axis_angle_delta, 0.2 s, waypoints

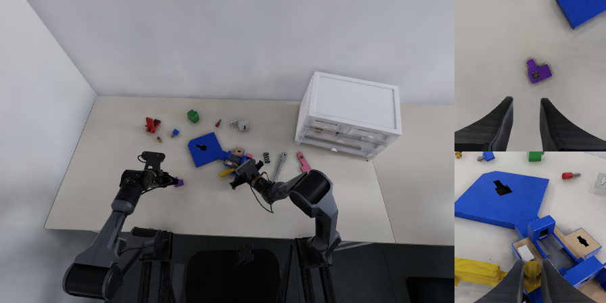R 314 -7 64, 68 56 -48, 64 -77 0, 13. L 214 275 164, 38 -4 -92, -12 -99 -1, 21. Camera -93 13 992, 46 2 -89, 3 -100 -1

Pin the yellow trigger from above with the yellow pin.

right position: -0.1 0.0 -0.2; rotation: -0.68 0.73 0.00 0.2; gripper: 2.7
left position: 0.0 0.0 0.0; gripper: 2.1
